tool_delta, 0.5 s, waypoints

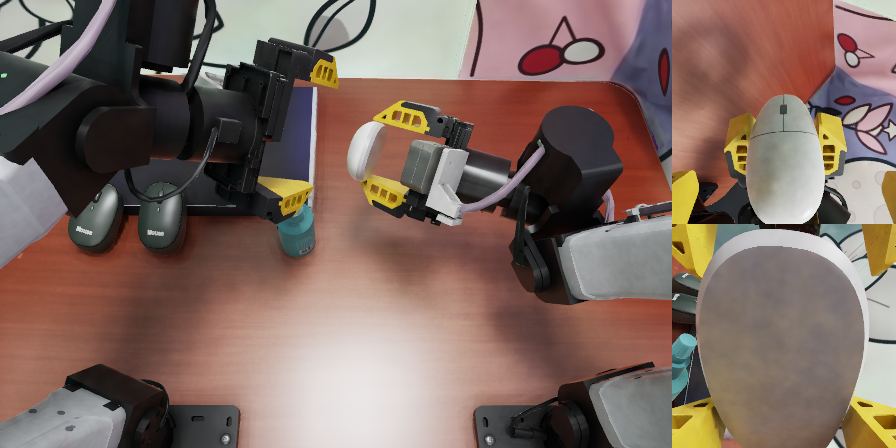R 40 409 300, -93 3 37, 25 -69 68, 56. L -26 358 279, 68 63 38, 27 -69 67, 93. Camera 581, -1 89 46, 100 1 0

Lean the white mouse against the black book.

R504502500499501499495 L483498523500500500501
